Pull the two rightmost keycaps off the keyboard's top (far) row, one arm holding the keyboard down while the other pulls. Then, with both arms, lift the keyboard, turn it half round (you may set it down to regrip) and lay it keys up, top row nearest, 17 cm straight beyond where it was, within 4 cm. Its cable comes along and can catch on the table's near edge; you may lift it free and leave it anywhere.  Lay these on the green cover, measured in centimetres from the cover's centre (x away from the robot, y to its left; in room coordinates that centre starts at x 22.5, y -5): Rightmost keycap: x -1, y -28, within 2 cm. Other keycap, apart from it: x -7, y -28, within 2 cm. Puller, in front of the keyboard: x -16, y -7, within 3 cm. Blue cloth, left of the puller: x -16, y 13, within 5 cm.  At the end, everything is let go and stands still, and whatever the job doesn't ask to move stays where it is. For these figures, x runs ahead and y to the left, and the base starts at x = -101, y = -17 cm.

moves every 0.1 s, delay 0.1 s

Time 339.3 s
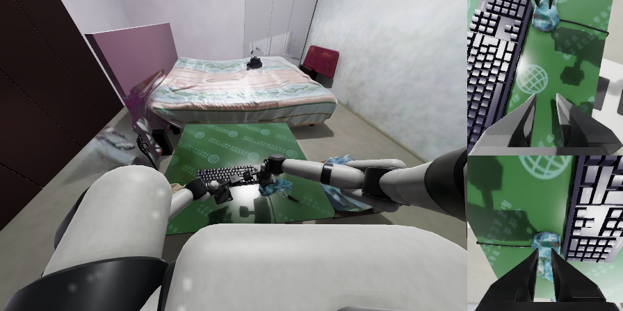C545 R534661357500600499487501599021e584569297 L493661340550585518535500406035e424587263

B517507499
B517507499
B518507499
B518507498
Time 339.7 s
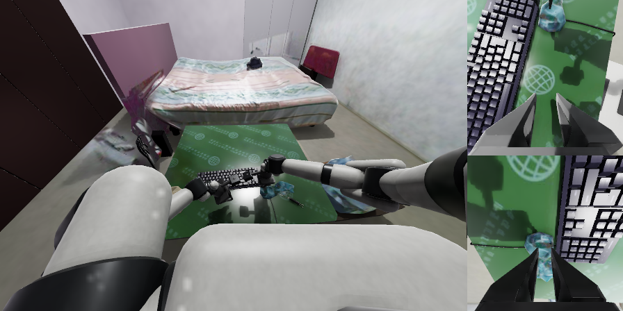C545 R536662353500600499487501599021e586569294 L495661337550585518535500406035e426588260

B518507498
B518507499
B518507499
B518507499
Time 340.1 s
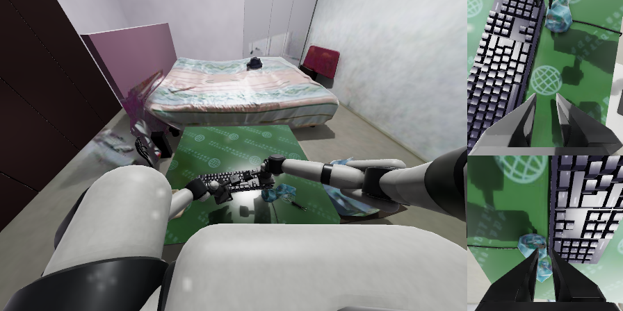C545 R539658356500600499489501599021e588565296 L497657340550585517533500406035e427584264

B518507499
B518507498
B518507498
B518507499
